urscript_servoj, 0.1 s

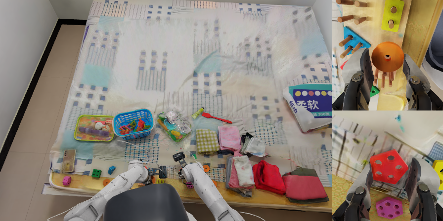R joints -83 -67 56 -75 -66 6 56, 377 -178 13, 26 10 -96, 35 -94 0, 48. L joints 70 -79 -34 -72 80 -41 -51, 324 28 71, 2 -27 -96, -100 -3 -1, 43. Camera 55 -38 1428, 47 -3 -88, -6 -100 0
servoj([-1.4546, -1.1734, 0.9856, -1.3057, -1.1587, 0.1082, 0.9820]) # right
rq_move(157) # right
servoj([1.2296, -1.3714, -0.5933, -1.2496, 1.4020, -0.7226, -0.8893]) # left
rq_move(169) # left

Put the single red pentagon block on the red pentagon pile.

rq_move(172) # right
servoj([1.2221, -1.3435, -0.5655, -1.2590, 1.3875, -0.7016, -0.8532]) # left
rq_move(181) # left
